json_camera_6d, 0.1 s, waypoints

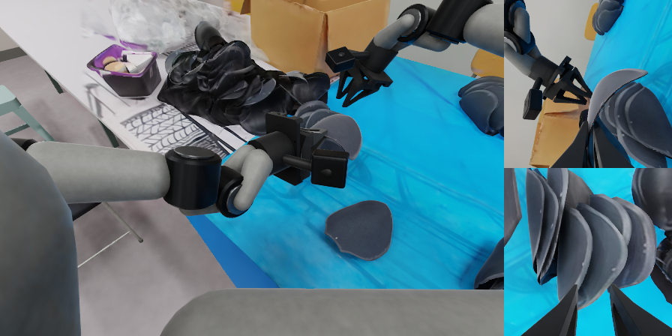R 217 -163 588, -34 58 74, -31 -81 49, 27. L 114 -57 418, 79 -33 51, 8 89 45, 4. Base. Camera 483, 0 -69 -72
{"right": {"position": [0.217, -0.163, 0.588], "rotation": [-0.889, 0.064, -0.453, -0.311, -0.812, 0.494], "gripper": 0.027}, "left": {"position": [0.114, -0.057, 0.418], "rotation": [0.605, 0.318, -0.730, 0.081, 0.887, 0.454], "gripper": 0.004}, "base": [0.000, 0.000, 0.000]}

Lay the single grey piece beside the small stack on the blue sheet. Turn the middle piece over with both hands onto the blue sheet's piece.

{"right": {"position": [0.223, -0.158, 0.594], "rotation": [-0.912, 0.076, -0.403, -0.312, -0.767, 0.561], "gripper": 0.027}, "left": {"position": [0.131, -0.025, 0.413], "rotation": [0.596, 0.349, -0.723, 0.052, 0.882, 0.469], "gripper": 0.000}, "base": [0.000, 0.000, 0.000]}
